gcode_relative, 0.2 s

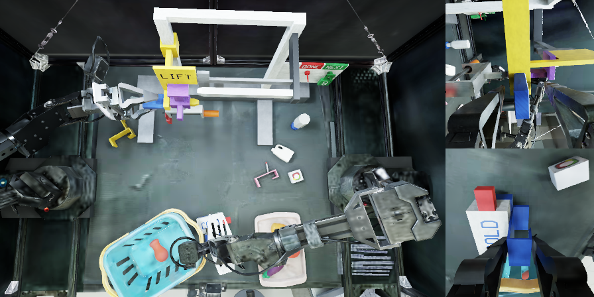R -147 -2 85, -5 26 -96, -98 -19 0, 25. L 192 139 310, 16 -99 1, 0 1 100, 48. Camera 1 -1 899, 14 -3 -99, 0 -100 3

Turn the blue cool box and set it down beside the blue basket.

T1 G91 G1 X-0.3 Y1.4 Z-3.5 A0.2 B-0.3 C-0.8 S0.0
T2 G91 G1 X0.0 Y0.0 Z0.0 A0.0 B0.0 C0.0 S48.0
